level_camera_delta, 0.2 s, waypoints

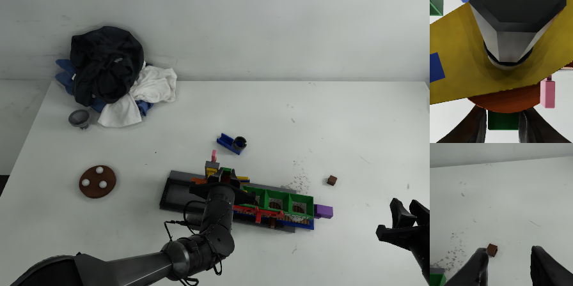R 348 514 217, 11 42 90, 99 -1 -11, 26. L 26 630 348, 15 43 89, -98 -1 17, 21. Camera 774, 0 82 57, 100 0 0

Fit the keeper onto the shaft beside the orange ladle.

R500499500500501501499 L500500500500500500489
